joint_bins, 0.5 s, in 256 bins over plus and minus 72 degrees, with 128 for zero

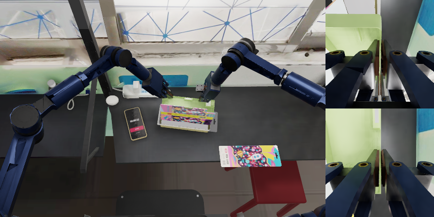R joints 5 55 -67 104 71 -36, 541 -180 183, 14 13 -98, 98 -13 12, 2. L joints -2 82 -35 51 -60 68, 560 -40 181, 4 -51 -86, 98 -13 13, 2. Camera -18 16 1183, 46 -2 -89, -2 -100 2

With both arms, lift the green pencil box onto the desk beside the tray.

128 123 114 125 126 137 0 128 117 105 134 136 117 0
